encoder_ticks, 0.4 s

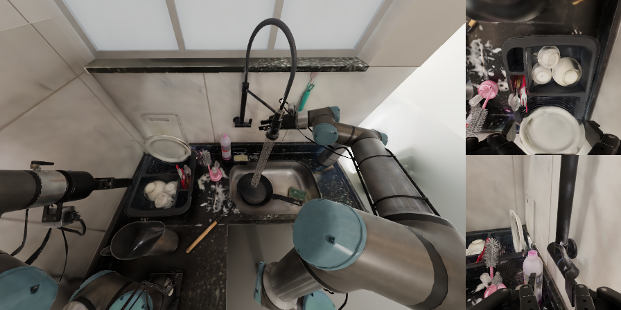R joints 68 -70 81 -94 -26 81, 710 -191 374, 29 85 -43, 95 -31 3, 40. L joints 73 -126 112 -102 -82 -16, 369 371 424, 46 1 -89, -1 100 0, 88. Camera 176 -30 853, 58 0 -82, -1 -100 0
2818,1248,2972,978,1754,2965,40,2880,610,3321,888,1114,1870,88

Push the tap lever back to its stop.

2834,1245,3000,897,1774,3049,40,2880,610,3321,888,1114,1870,88
